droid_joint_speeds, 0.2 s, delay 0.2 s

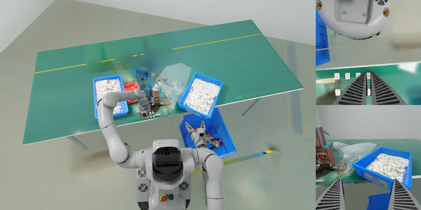R joints -129 2 8 -163 4 -16 6, 332 -256 172, 92 1 -38, 2 -100 2, 119. L joints -59 26 142 -92 3 -25 -43, 472 136 14, 0 0 -100, -10 99 0, 8. Camera -187 48 1417, 48 -2 -87, -5 -100 -1

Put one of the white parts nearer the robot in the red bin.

[0.00, 0.00, 0.00, 0.00, 0.00, 0.00, 0.00, 0.01, -0.56, 0.40, 0.11, -0.58, 0.01, 0.07, -0.09, 0.96]
